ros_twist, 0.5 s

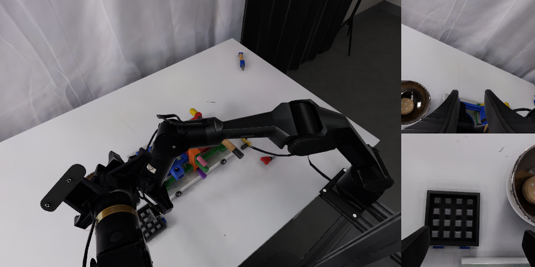R 298 188 85, 7 45 -89, 100 1 8, 99. L 295 215 290, 91 -23 -35, -2 -86 51, 26. Camera 0 227 697, 49 -37 -79, -60 -80 0

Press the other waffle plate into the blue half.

right_twist: {linear: {x: -0.021, y: 0.009, z: -0.020}, angular: {x: 0.00, y: 0.07, z: 0.00}}
right_gripper: {position: 0.099}
left_twist: {linear: {x: 0.000, y: 0.000, z: 0.000}, angular: {x: 0.00, y: 0.00, z: 0.00}}
left_gripper: {position: 0.025}
